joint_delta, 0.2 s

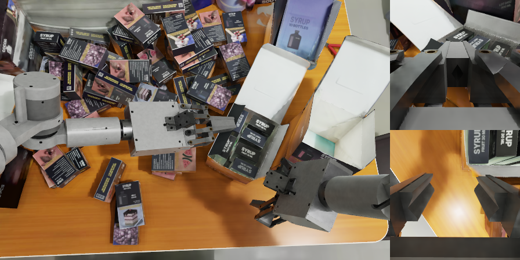R joints 123 -87 -84 -99 20 120 -37, 402 -233 117, 11 19 -98, 87 -49 0, 48. L joints 4 102 93 -36 73 51 127, 539 -165 120, 16 -90 -40, -98 -18 1, 0. Camera 353 -82 728, 28 -3 -96, -2 -100 2

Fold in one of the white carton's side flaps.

R533491483526480518510501 L508499499511505497496500
